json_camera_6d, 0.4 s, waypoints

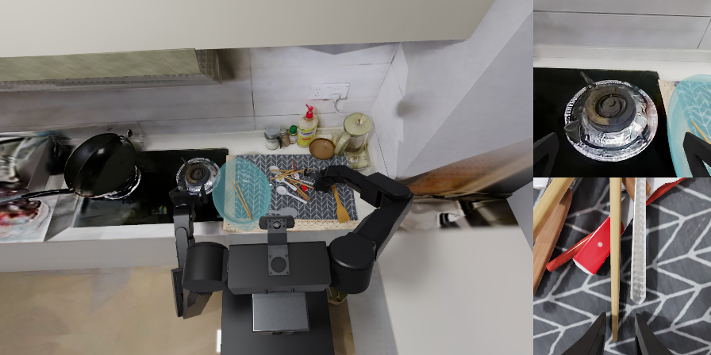R 247 49 1426, -24 37 90, 36 -82 44, 22. L -321 43 1238, -3 -64 77, 100 -7 -2, 99. Camera 1298, -2 -48 -88
{"right": {"position": [0.247, 0.049, 1.426], "rotation": [-0.902, -0.426, -0.062, 0.359, -0.825, 0.437], "gripper": 0.022}, "left": {"position": [-0.321, 0.043, 1.238], "rotation": [-0.064, -0.769, -0.636, 0.997, -0.068, -0.018], "gripper": 0.099}}

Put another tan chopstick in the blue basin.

{"right": {"position": [0.242, 0.053, 1.428], "rotation": [-0.903, -0.425, -0.063, 0.356, -0.821, 0.446], "gripper": 0.022}, "left": {"position": [-0.321, 0.042, 1.239], "rotation": [-0.065, -0.769, -0.636, 0.997, -0.069, -0.019], "gripper": 0.099}}
